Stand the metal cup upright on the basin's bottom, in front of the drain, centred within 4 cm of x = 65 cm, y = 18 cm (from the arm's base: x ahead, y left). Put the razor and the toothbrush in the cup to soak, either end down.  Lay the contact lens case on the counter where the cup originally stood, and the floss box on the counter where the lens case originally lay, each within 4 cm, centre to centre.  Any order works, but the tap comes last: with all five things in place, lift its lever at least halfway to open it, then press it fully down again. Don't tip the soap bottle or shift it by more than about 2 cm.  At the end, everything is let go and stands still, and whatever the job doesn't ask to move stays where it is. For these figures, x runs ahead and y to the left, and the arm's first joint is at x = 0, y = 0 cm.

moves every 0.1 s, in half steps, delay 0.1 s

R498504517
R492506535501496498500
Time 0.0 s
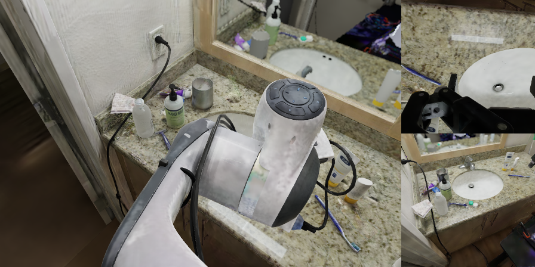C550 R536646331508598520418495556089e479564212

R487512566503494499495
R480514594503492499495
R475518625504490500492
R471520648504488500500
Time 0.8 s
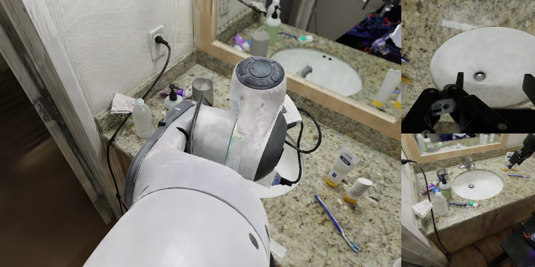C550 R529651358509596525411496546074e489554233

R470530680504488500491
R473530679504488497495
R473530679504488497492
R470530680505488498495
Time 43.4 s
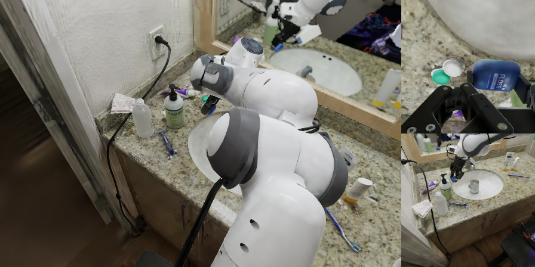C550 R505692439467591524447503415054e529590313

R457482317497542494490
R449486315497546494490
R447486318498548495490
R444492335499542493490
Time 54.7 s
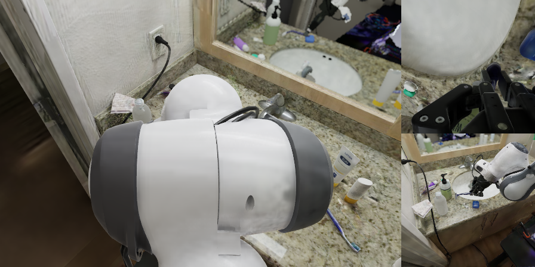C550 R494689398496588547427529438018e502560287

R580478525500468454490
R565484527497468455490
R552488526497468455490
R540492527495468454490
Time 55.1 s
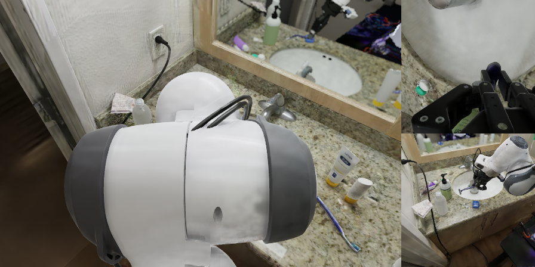C550 R505687400507588546445542428018e498560285

R537496529494468453490
R536498534492470452490
R539498537492470452490
R544496540491468450490
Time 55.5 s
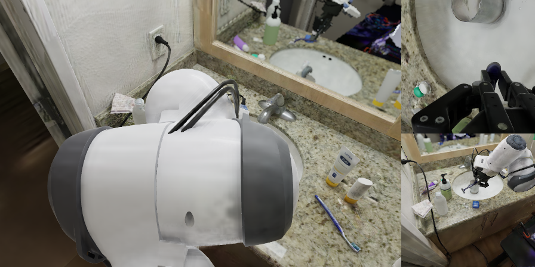C550 R513686401522587544470549418018e493560286

R548496542489466449490
R553494545487464445490
R556494549484462441490
R557492550481460439490
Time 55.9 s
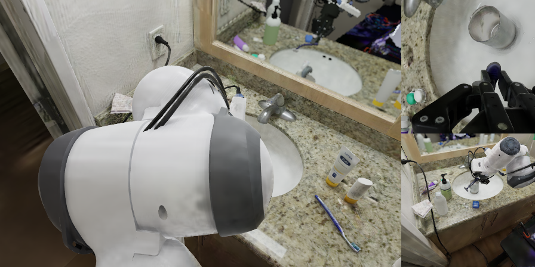C550 R520685403534584543491548413018e489562288

R558490552477458437490
R558490552476460439490
R557490554474460438490
R554490552474464443490
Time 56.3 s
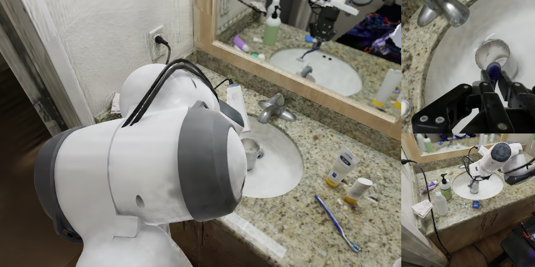C550 R532685407551576540521534408018e484566293

R549492552473466444490e463542543
R546492550473468449490e468542542
R546492550474468452490
R539496546475472459490
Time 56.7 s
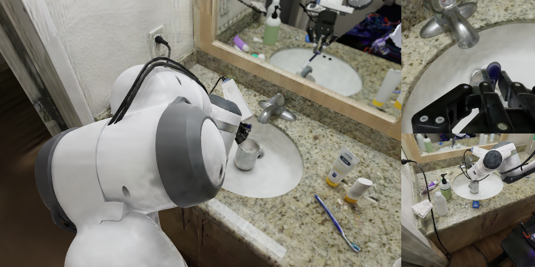C550 R539684410563567539538517409018e480570297

R533498543476476464490
R518498537484482475490
R504500534490486485490
R494500528493488492490
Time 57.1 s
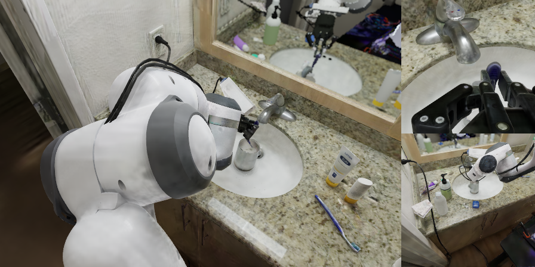C550 R545683412570561538546503411018e478573301

R491498525494490494490
R490498522496492495490
R491498520496492495490
R490500518497494496490
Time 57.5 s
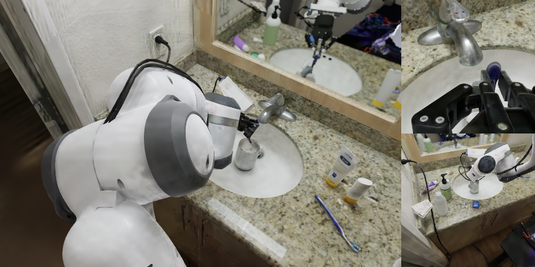C550 R546683414570560538548500412018e478574302

R493504512
R493504508
R494504503
R494504499
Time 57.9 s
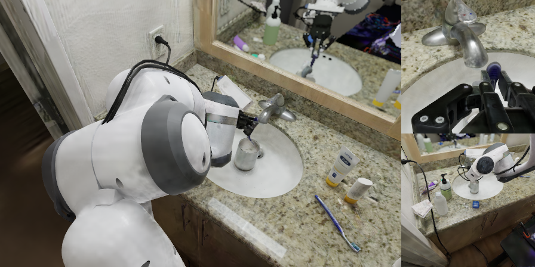C550 R545683416571559539550498413018e477575302

R496502498
R496502498
R496500498
hold
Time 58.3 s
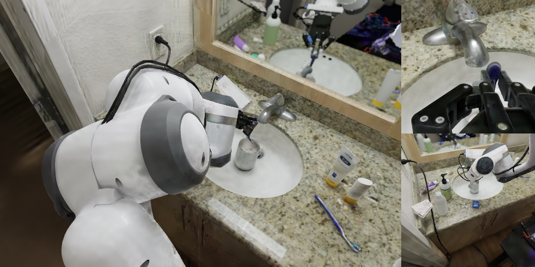C550 R545683416570559539550499413018e477576303

hold
hold
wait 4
R500520496496500503490
R500540496494500506490
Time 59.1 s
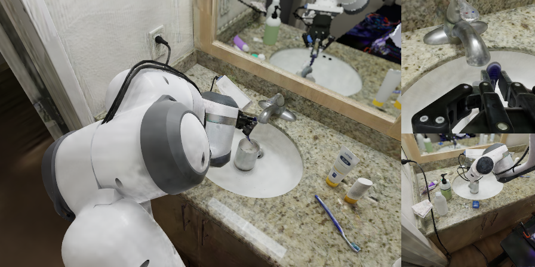C550 R544683416570560539550499413018e477576303

R502562496492500510490
R505578498490500510490
R508586502490500510490
R508588507492500510490
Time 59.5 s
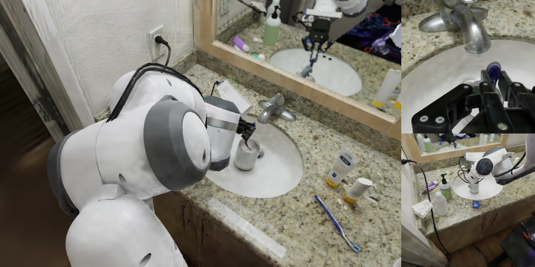C550 R544692414567565536550497413018e477578306

R507586513492500510490
R505584516492500510490
R505562516494500506490
R507556517496500507490
